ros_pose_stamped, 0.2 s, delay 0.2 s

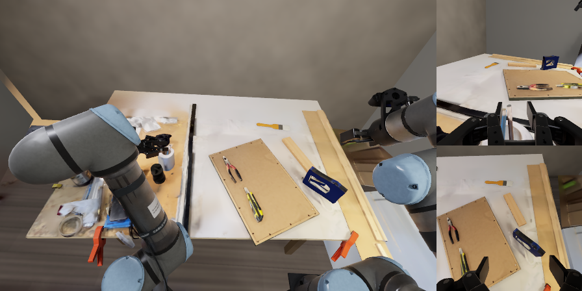R 372 -370 429, 48 -1 -88, 0 -100 1, 88. L 556 320 149, 29 -93 -23, -95 -31 8, 41. Camera -86 56 899, 66 1 -75, 5 -100 3
right_pose: {position: {x: 0.3717, y: -0.3698, z: 0.4290}, orientation: {x: 0.969, y: 0.002, z: 0.248, w: 0.007}}
right_gripper: {position: 0.0876}
left_pose: {position: {x: 0.5556, y: 0.3199, z: 0.1494}, orientation: {x: 0.649, y: -0.439, z: 0.485, w: 0.389}}
left_gripper: {position: 0.0408}

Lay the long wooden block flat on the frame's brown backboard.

left_pose: {position: {x: 0.5548, y: 0.3252, z: 0.1587}, orientation: {x: 0.649, y: -0.439, z: 0.485, w: 0.389}}
left_gripper: {position: 0.0455}
